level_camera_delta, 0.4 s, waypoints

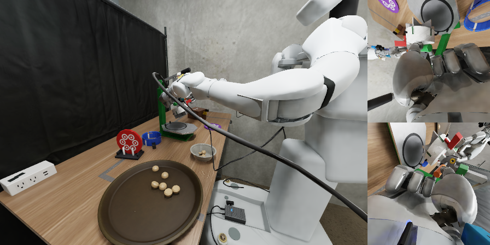R 7 154 942, -44 20 -88, 70 -54 -47, 17, tips -17 -144 241, -16 -169 242, -3 -140 142, 17 -141 135, 35 -148 125. L -47 159 782, 29 77 57, -92 7 38, 18, tips -57 151 221, -57 179 223, -30 149 127, -9 151 124, 10 157 116. Camera 407, 0 34 94, 100 1 0

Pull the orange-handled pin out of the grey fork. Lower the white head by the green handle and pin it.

R490510506498499501483 L494512503501500500482i500500500
